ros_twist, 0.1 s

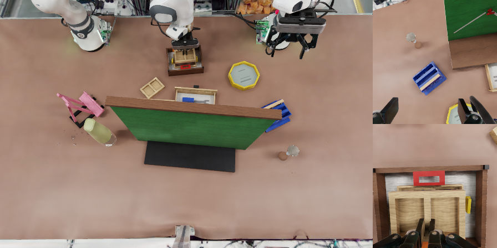R 122 6 74, 0 0 -100, 9 -100 0, 9. L 390 366 390, 36 7 -93, -22 -96 -16, 85. Camera 870 30 1042, -34 -1 -94, 0 100 -2

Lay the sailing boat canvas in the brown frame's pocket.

right_twist: {linear: {x: 0.000, y: 0.000, z: 0.000}, angular: {x: 0.00, y: 0.00, z: 0.00}}
right_gripper: {position: 0.000}
left_twist: {linear: {x: 0.000, y: 0.000, z: 0.000}, angular: {x: 0.00, y: 0.00, z: 0.00}}
left_gripper: {position: 0.085}
